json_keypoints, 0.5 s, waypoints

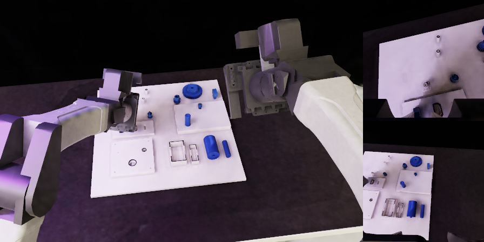R 328 -249 223, 71 1 -70, -1 -100 -2, 73. L 517 19 37, 71 -14 -69, -29 -95 -10, 27. Camera -128 -10 731, 67 -14 -73, -21 -98 -1
{"right": {"points": [243.0, -250.2, 307.1, 328.6, -202.4, 223.7, 327.9, -295.4, 221.6]}, "left": {"points": [432.4, 35.3, 120.0, 510.5, -3.6, 34.4, 524.0, 40.9, 39.3]}}

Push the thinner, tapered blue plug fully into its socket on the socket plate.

{"right": {"points": [243.0, -250.2, 306.8, 328.5, -202.4, 223.3, 327.7, -295.4, 221.2]}, "left": {"points": [442.9, 21.0, 130.2, 517.8, -31.7, 49.1, 536.9, 11.3, 52.6]}}
